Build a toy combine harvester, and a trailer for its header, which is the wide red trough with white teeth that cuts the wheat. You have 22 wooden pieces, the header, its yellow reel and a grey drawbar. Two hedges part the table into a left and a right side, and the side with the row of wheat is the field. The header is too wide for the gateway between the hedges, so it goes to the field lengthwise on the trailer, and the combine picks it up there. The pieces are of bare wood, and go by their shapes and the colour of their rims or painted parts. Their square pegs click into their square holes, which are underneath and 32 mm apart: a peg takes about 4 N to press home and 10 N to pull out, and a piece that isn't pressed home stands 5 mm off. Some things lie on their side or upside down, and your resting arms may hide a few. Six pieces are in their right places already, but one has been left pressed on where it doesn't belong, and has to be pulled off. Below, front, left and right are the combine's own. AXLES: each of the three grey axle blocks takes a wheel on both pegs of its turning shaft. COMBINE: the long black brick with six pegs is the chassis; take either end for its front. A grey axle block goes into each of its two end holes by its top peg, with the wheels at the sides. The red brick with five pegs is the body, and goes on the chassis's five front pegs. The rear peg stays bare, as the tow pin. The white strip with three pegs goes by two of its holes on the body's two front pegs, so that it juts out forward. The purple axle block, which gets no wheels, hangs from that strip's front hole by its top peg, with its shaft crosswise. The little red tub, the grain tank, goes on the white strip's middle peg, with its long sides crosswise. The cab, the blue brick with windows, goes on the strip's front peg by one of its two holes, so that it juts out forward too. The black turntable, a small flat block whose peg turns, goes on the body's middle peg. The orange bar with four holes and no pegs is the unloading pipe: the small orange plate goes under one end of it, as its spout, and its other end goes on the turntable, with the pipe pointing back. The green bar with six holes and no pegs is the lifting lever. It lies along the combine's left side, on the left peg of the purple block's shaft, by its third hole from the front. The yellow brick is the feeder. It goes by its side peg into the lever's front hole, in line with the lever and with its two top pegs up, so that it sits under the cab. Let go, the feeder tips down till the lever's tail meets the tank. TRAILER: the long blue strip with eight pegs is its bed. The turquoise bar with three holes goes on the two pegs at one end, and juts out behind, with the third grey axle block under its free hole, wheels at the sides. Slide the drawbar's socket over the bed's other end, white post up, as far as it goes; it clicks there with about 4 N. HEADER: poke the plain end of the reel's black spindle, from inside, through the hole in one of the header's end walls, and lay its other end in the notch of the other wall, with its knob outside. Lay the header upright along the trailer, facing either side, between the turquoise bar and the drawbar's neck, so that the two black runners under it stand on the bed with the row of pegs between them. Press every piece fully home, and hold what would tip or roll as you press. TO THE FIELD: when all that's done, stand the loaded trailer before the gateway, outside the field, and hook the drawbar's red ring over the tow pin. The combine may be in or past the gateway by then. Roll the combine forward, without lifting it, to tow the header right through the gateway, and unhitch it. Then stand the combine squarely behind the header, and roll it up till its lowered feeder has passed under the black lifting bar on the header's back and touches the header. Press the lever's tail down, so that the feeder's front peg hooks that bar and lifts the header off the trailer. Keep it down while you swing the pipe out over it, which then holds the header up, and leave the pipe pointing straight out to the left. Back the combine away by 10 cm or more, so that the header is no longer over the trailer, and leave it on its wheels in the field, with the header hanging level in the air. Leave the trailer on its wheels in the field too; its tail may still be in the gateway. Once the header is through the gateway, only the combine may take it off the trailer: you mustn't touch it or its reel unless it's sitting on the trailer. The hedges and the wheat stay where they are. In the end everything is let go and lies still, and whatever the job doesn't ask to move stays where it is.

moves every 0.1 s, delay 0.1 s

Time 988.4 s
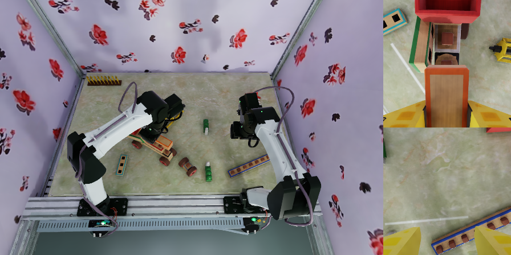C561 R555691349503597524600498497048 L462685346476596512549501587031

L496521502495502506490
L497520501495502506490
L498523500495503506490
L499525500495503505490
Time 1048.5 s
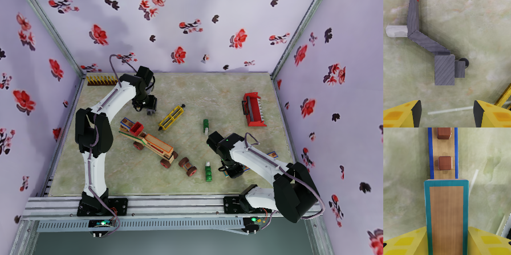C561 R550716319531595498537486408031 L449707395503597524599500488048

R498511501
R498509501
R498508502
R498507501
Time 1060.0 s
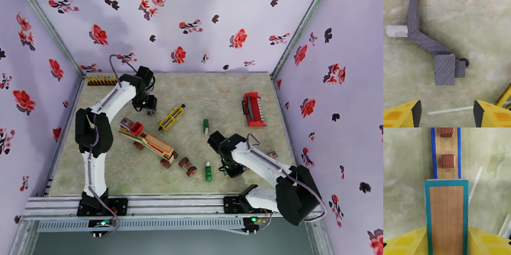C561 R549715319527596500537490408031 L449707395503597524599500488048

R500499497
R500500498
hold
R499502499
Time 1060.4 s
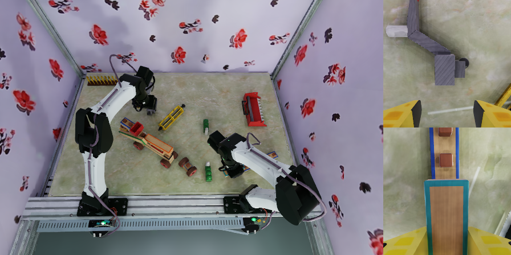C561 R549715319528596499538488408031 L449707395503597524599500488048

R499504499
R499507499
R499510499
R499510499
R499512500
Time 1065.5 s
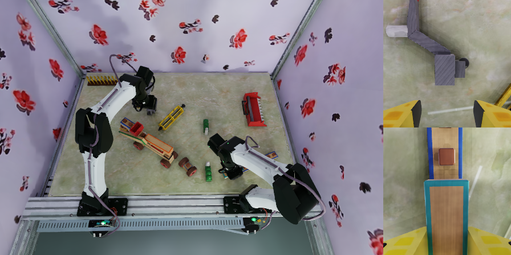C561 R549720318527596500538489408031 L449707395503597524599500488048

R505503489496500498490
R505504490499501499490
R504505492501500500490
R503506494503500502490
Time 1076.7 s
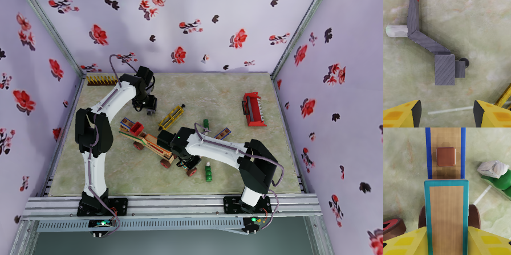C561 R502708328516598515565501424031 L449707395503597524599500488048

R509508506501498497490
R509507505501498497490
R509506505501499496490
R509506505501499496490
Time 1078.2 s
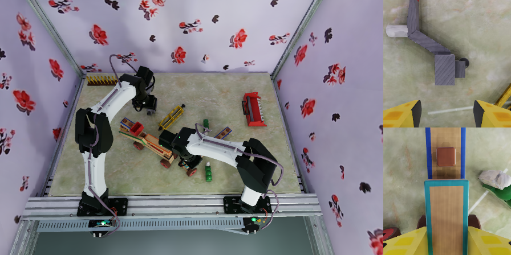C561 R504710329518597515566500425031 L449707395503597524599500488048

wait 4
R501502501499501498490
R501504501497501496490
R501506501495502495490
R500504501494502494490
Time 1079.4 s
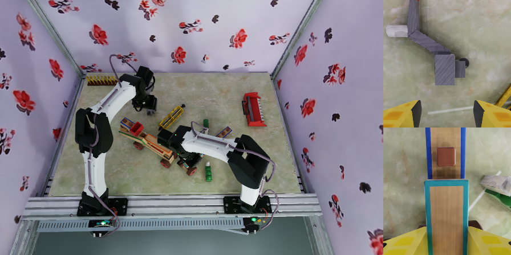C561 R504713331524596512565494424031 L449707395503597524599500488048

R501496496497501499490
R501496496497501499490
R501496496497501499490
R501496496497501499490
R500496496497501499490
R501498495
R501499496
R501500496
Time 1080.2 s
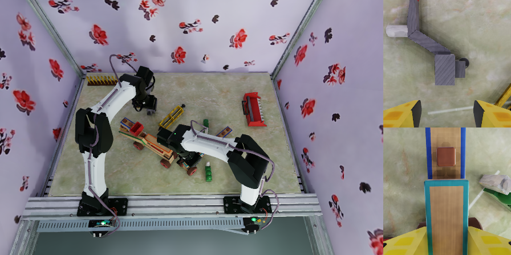C561 R504712331524596511565493424031 L449707395503597524599500488048

R501500497
R500500497
R500500497
R500500497
R500500497
R500500497
R500500498
hold
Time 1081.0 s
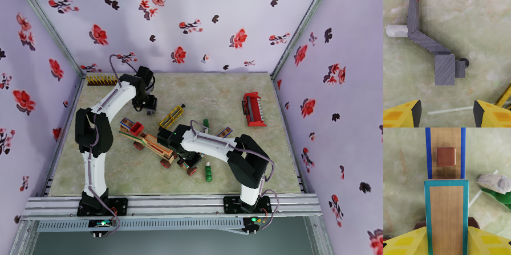C561 R505712330525596510565491424031 L449707395503597524599500488048

hold
hold
hold
R501499500
R501500501
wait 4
R501500501
R501500502
R501500501
hold
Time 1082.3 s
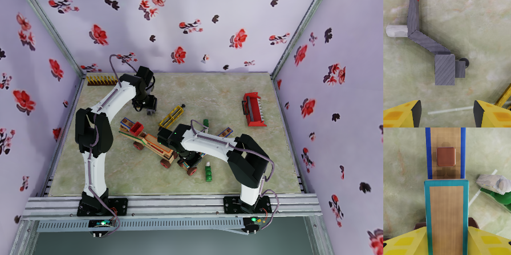C561 R505712330525596509564491424031 L449707395503597524599500488048

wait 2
R500502500
R500504500
R500505500
R500507500
R500509500
R500509500
R500509500
R500509501
R499508501
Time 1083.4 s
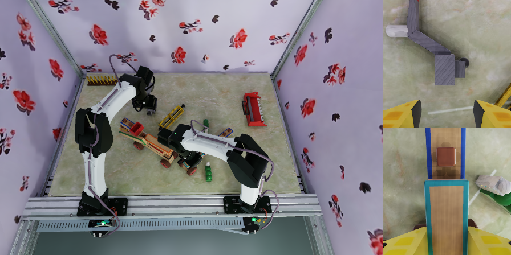C561 R505713330525596509564490424031 L449707395503597524599500488048

R499506501
R498504501
R498504501
R498504501
R498504501
R498504501
R499504501
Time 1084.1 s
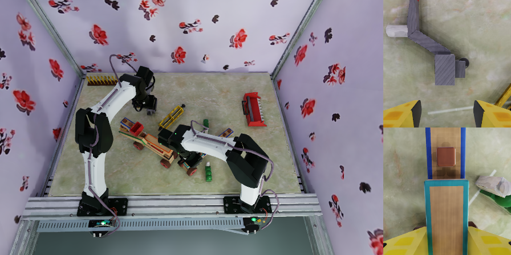C561 R506714330525596509564490424031 L449707395503597524599500488048

R499503501
R499502501
R499502501
R499502501
R499502501
R499502501
R499502501
R499502501
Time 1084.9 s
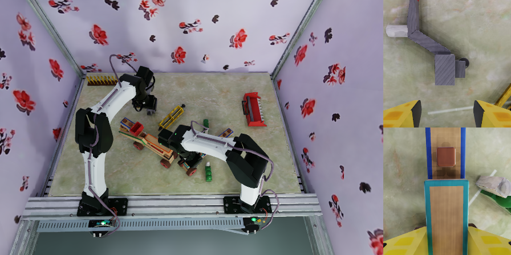C561 R505714330525596509564490424031 L449707395503597524599500488048

R499502501
hold
hold
hold
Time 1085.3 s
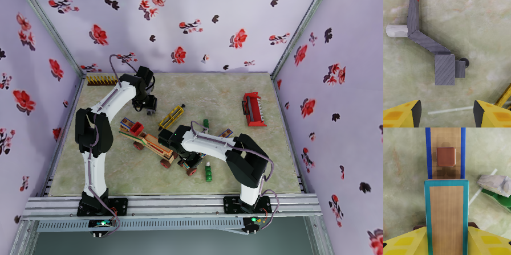C561 R505715330524597509564491424031 L449707395503597524599500488048

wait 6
R501500500500501499490
R502500499
R503500499
R504500498
R504500497
R505500497
R505500497
R505500496
R506499496
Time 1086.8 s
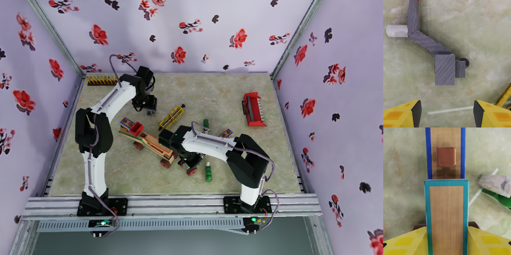C561 R505715330524597509564491424031 L449707395503597524599500488048

R506499496
R505500496500500499490
R505501497502500500490
R504502497503501501490
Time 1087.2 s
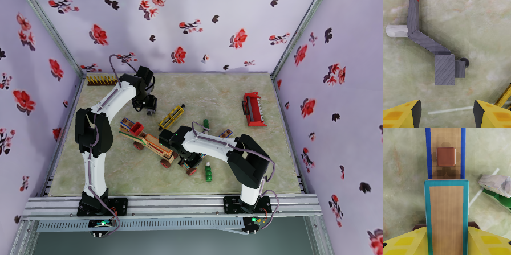C561 R505715330523597510564493424031 L449707395503597524599500488048

R504502498504501502490
R503501499505501502490
R502500500505501502490
R500498500503501501490
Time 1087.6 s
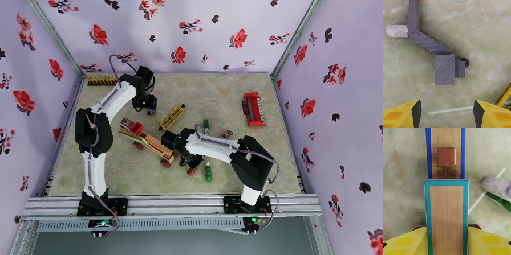C561 R506716330520597513564498423031 L449707395503597524599500488048

R500498499
R500498499
R500498499
R500498499
R500498499
R500498499
R500498499
R500498499
R500498499
R500498499
R500498499
R500498499
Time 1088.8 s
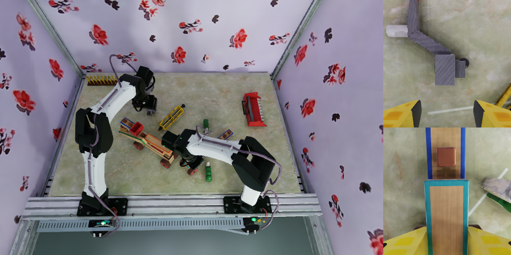C561 R506716331519597515564499423031 L449707395503597524599500488048

R500498499
R500498499
R500498499
R500498499
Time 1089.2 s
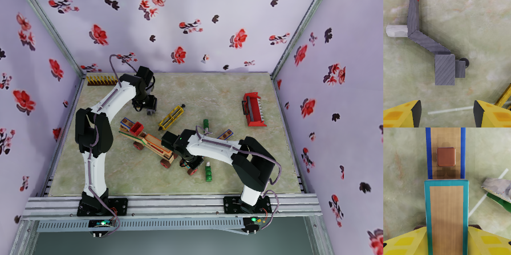C561 R506716330519597515564499423031 L449707395503597524599500488048

R501502499499500499490
R502505499
R503508498498500498490
R504510496497500497490
R505512496497500497490
R505514495496500496490
R505514495496500496490
R505513495496500496490
R505513495496500497490
R505513495496500497490
R504510497497500498490
R502506498498500498490
R501503499499500499490
R500500501500500500490
R500496501
R500493500
R500493500
R500493500
R500493501
R500493500
R500493500
R500493501
R500493501
R500493500
R500493500
R500493500
R500493500
R500493500
R500493500
R500495501499500501490
R500497501498500502490
R501500500497500504490
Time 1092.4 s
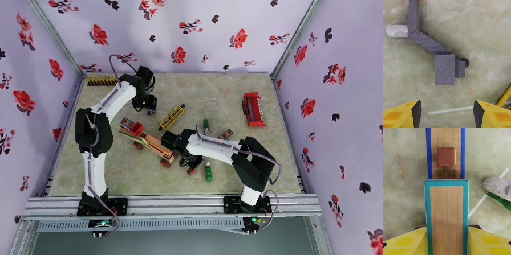C561 R506716331519597515564499423031 L449707395503597524599500488048

R501502499496500505490
R501503499495499506490
R501504499495499507490
R499504499496499507490
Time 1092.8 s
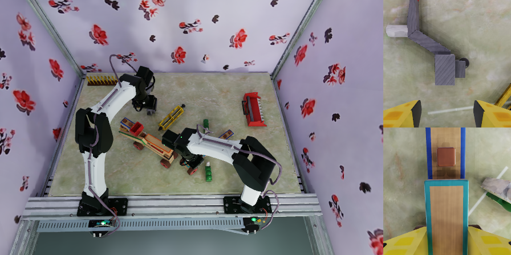C561 R507716331518597513563498422031 L449707395503597524599500488048

R497503499497499506490
R496502500498499506490
R496502500498499505490
R496502500499499505490
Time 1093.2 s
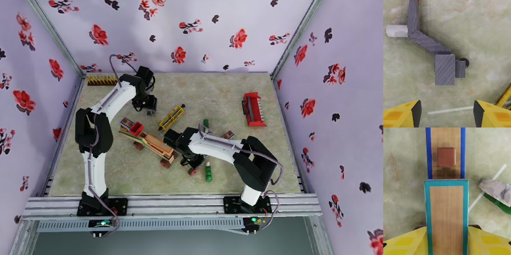C561 R507716330518598511563498422031 L449707395503597524599500488048

R496502500499499505490
R496502500499499505490
R496502500499499505490
R497502500499499505490
R497502500499499505490
R497501501499499504490
R497501501499499504490
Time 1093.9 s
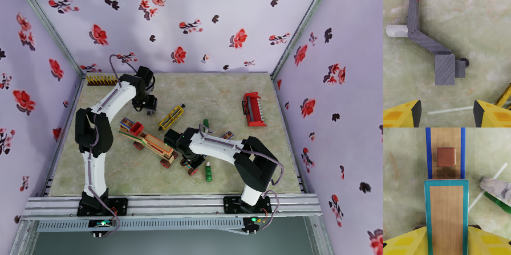C561 R507716330516598511563498422031 L449707395503597524599500488048

R497501501499499504490
R497501501499499504490
R498501501499499503490
R498501501499499503490
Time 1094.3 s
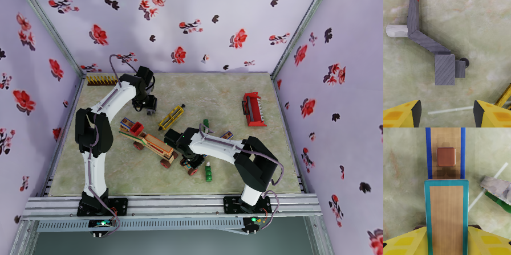C561 R507716330516598511563498423031 L449707395503597524599500488048

R498501501499500503490
R498501501499500503490
R498501501499500503490
R498501501499500503490
R498501500499500503518 L504503505500500500524
R498501500500499503518 L508506509501500500524
R498492499500499501516 L510513513501500500512
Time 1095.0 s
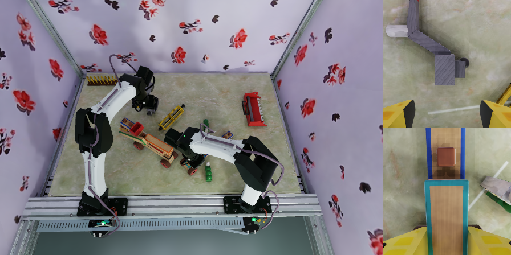C561 R506716331515598510563499423039 L449707395503597524599500488065

R497485498 L511519514
R497476497499498499500 L508516512
R497468495499497497500 L508508510
R502471495497489496500 L508500510503500499500
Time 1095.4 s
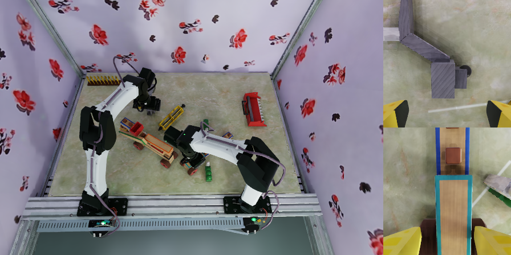C561 R505712332513599512563501423047 L449712397502598521599501488071

R507478495495482494500 L507498510504500499500
R511487495494475493500 L507498509503500499500
R511491497493472494500 L507501507
R509493499493470495510 L506501507
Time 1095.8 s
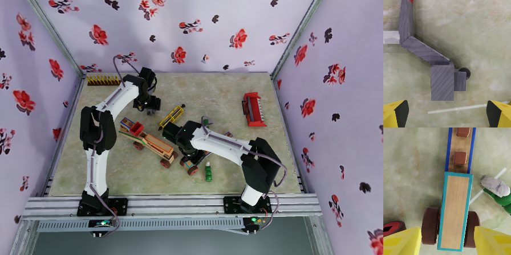C561 R505707332513598511574498433047 L450712397502597522599501488071

R509493501493470496510 L506501506
R508494502493470497506 L506502506
R507494501493469497500 L506502506
R506495501493469498500 L506502506
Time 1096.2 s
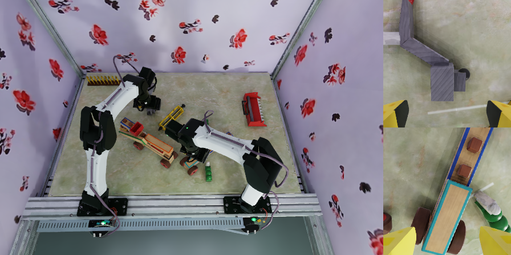C561 R508706333514598510590492456057 L450711398502597523599500488071

R506496501493469498500 L506502506
R506496501493469498500 L506502506
R506497501493469498500 L506502505
R506498501493469498500 L505501503
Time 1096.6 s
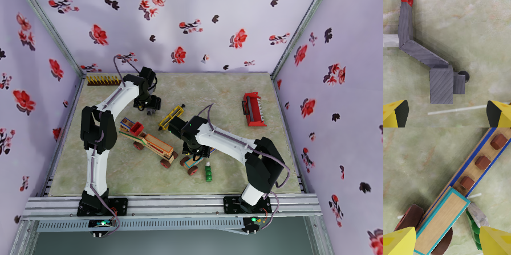C561 R510705335513599510598488484057 L450712398502597523599500488071

R506498501493469498500 L503499503
R506499501493469499500 L502498503
R506499500493469499500 L502498503
R506499500493469499500 L501498503
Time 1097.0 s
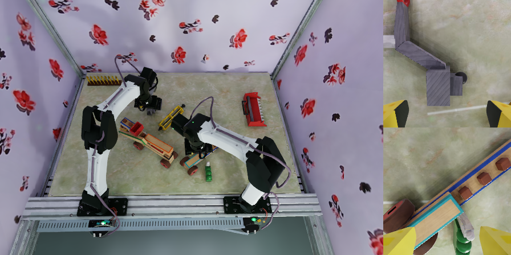C561 R512705336513599509598486512057 L451712398502597523599500488071

R506501500493469499500 L502499503
R506502500493469499500 L501499502
R506502499493469499500 L502499503
R504502498494477500500 L501499503
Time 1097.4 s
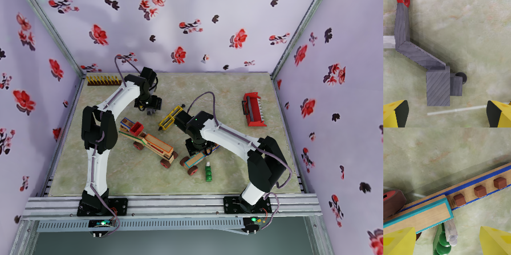C561 R513705338512599508591486540057 L451712398503597523599500488071

R502502496496485500500 L501499503
R501502495497492501500 L501499502
R500502495497495501500 L501499502
R499502495497497501500 L501499502
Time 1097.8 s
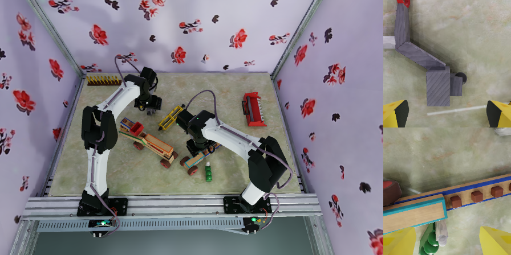C561 R514704339511599507584486553057 L451712398503597523599500488071

R499502496497498501500 L501499502
R499502496 L501499502
R499502496 L501499502
R499502496 L501499502
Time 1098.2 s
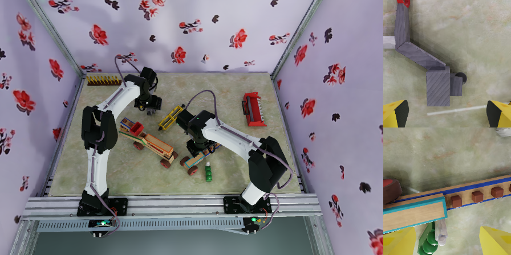C561 R514704338511599507583487555057 L451712399503597523599500488071

R499502496 L501499502
R500502497
R501502497
R501502498
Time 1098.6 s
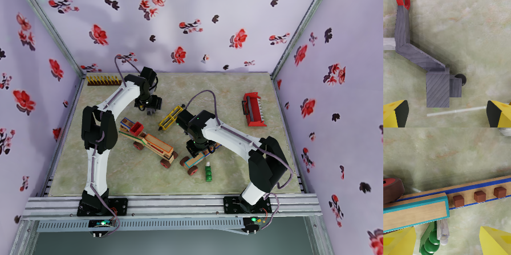C561 R514705338510599506583488555057 L451712399503597524599500488071

R501502498
R501502498
R501502499
R501502499
R501502499
R501502499
R501502499
R501502499
R503502500499492499500
R505502502498484499500
R506502504497477499500
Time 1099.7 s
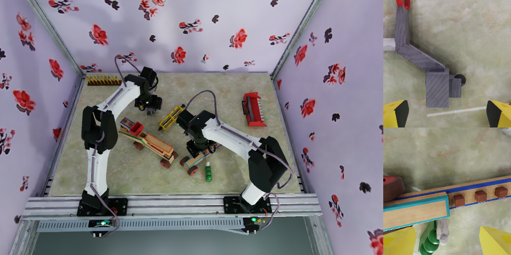C561 R515705338510599505581489558057 L451712399503597524599500488071

R505501505497474500500
R504501505497472500500
R504501505497470501500
R504501506498470501500
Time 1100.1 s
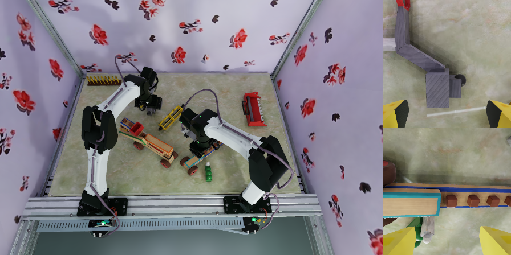C561 R517706339511599504565490576057 L451712399503597524599500488071

R503501506498469502500
R502500507499469502500
R500500508499469503500
R500500509500469504500
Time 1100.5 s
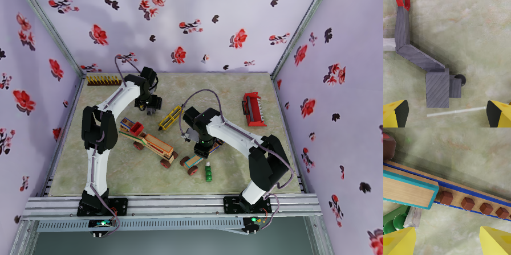C561 R520707340511599501538495593057 L451712399503597524599500488071

R500500510500469504500
R500500510500469504500
R499500510501469504500
R499501509501469504500
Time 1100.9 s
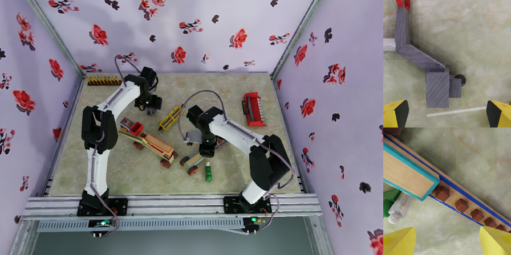C561 R522707341510599501514498599057 L451712399503597524599500488071

R499501509501469504500
R498500510501470505500
R498501511501470505500
R499502510501469505500
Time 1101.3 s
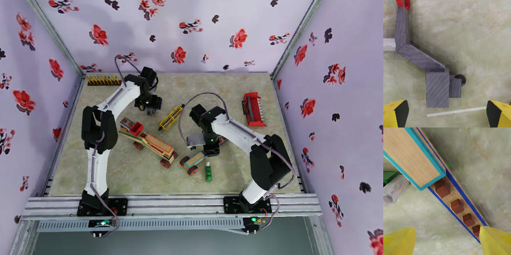C561 R524709343509600500485501599057 L451712399503597524599500488071

R499502510501469504500
R499503509501469504500
R498503510501470504500
R497503508502477504500
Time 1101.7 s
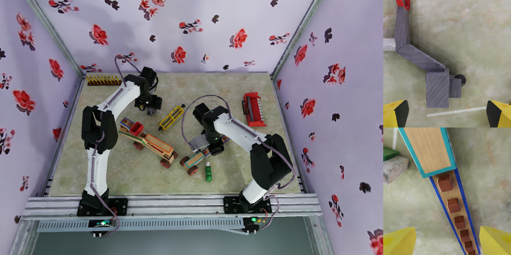C561 R526710344507600500458503591057 L451712399503597524599500488071

R496504507502482504500
R496506506502485504500
R496506507502486504500
R496506508502488504500
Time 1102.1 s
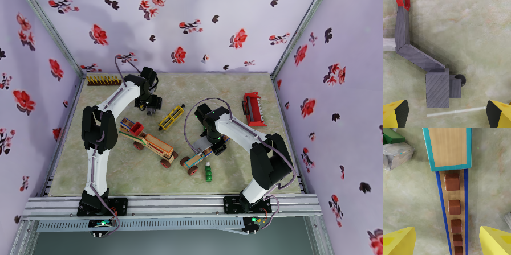C561 R527712345507600500442503582057 L451712399503597524599500488071

R495503507502492504500
R494502506502495503500
R494501505502497503500
R494501504502498503500
